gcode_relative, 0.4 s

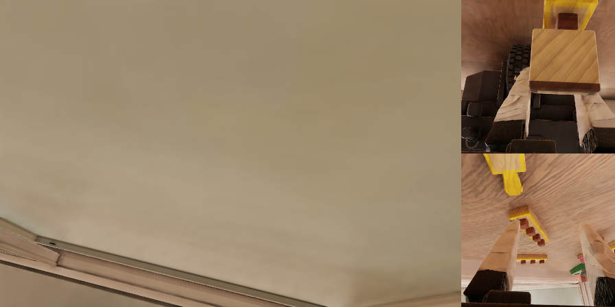R 16 -566 77, 20 39 -90, -74 66 12, 50. L -1 -48 150, -54 -2 -84, 3 -100 0, 31. Camera 521 97 952, -45 -9 -89, -19 98 0

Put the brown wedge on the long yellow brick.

T1 G91 G1 X-2.8 Y-50.6 Z-15.2 A-7.0 B-1.9 C2.1 S49.2
T2 G91 G1 X-1.3 Y1.9 Z-0.2 A0.0 B0.0 C0.0 S0.0
